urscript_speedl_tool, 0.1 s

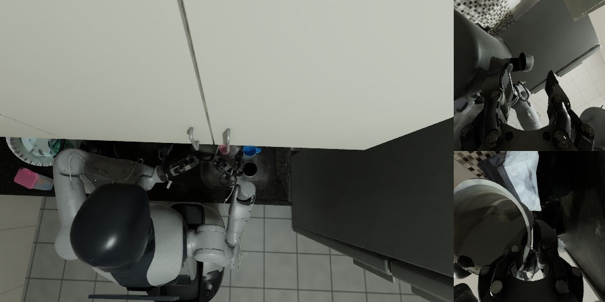R -76 1131 228, -66 0 75, -22 96 -19, 6. L -144 992 172, 91 -28 29, -7 -82 -58, 46. Camera 1424, 0 98 22, 100 0 0

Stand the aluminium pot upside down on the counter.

speedl(in_tool([-0.004, -0.004, 0.003, 0.05, -0.04, 0.08]), a=5) # right
rq_move(255) # right
speedl(in_tool([-0.010, -0.003, 0.013, 0.00, 0.00, 0.00]), a=5) # left
rq_move(159) # left
